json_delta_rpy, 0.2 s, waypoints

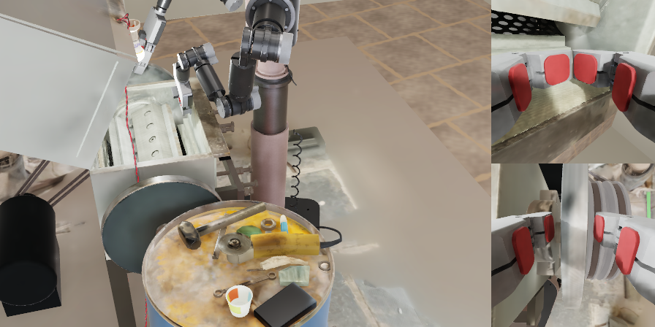R 592 -208 94, 42 16 -89, 35 -94 -1, 62. L 360 -32 28, 15 -58 -80, 31 -74 59, 0. Base. Head 24 60. Camera -102 2079 1378, 8 -79 -61, -100 -10 0

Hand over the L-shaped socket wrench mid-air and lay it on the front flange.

{"right": {"position": {"x": 4.1, "y": -2.3, "z": 0.1}, "rotation": {"roll": -0.3, "pitch": 0.0, "yaw": -0.1}}, "left": {"position": {"x": 0.1, "y": 0.1, "z": 0.1}, "rotation": {"roll": 0.0, "pitch": 0.0, "yaw": 0.1}}}
